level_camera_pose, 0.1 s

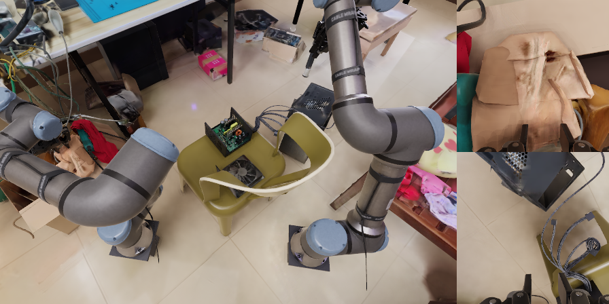R 338 569 807, -29 96 -4, 14 0 -99, 30. L -653 779 496, -8 99 12, -81 1 -58, 36. Camera 1225, 0 85 52, 100 -1 0
R585642452471596496514500401030 L337695374492599512419501442036

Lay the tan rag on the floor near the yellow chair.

L337696374492599512419501442036
